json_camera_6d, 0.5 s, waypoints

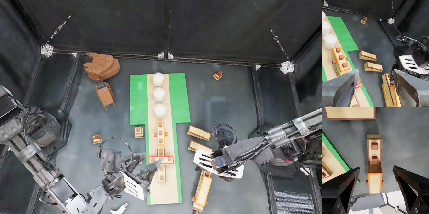R 174 228 753, -1 45 90, 94 30 -14, 61. L -30 151 624, 64 -41 65, 76 21 -62, 50. Camera 867, 1 -44 -90
{"right": {"position": [0.174, 0.228, 0.753], "rotation": [0.332, -0.843, 0.423, 0.943, 0.302, -0.138], "gripper": 0.061}, "left": {"position": [-0.030, 0.151, 0.624], "rotation": [-0.119, -0.886, -0.448, 0.758, 0.210, -0.617], "gripper": 0.050}}

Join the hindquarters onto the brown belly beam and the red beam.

{"right": {"position": [0.170, 0.249, 0.801], "rotation": [0.334, -0.843, 0.421, 0.942, 0.306, -0.136], "gripper": 0.061}, "left": {"position": [-0.030, 0.151, 0.624], "rotation": [-0.119, -0.886, -0.447, 0.758, 0.209, -0.617], "gripper": 0.050}}
